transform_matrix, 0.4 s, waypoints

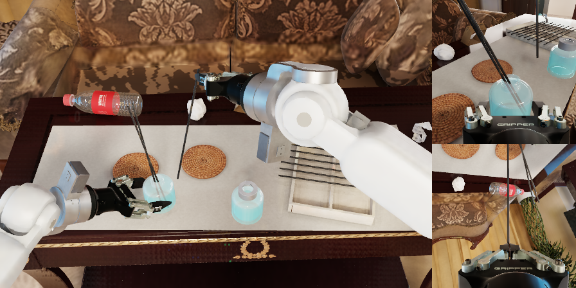R 707 45 331, 74 55 -38, -46 84 30, 2. L 673 143 34, 51 -70 -50, -81 -58 0, 68. Camera 8 -3 886, 69 2 -72, 1 -100 -2
right matrix: -0.485 -0.460 0.744 0.707 0.048 0.835 0.548 0.045 -0.873 0.301 -0.383 0.331; gripper: 0.002
left matrix: 0.288 -0.811 0.509 0.673 -0.406 -0.585 -0.702 0.143 0.868 -0.004 -0.497 0.034; gripper: 0.068

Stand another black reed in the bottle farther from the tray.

right matrix: -0.382 -0.606 0.698 0.695 -0.151 0.786 0.600 0.120 -0.912 0.124 -0.392 0.337; gripper: 0.000
left matrix: 0.290 -0.811 0.509 0.673 -0.406 -0.586 -0.702 0.143 0.867 -0.003 -0.499 0.034; gripper: 0.058
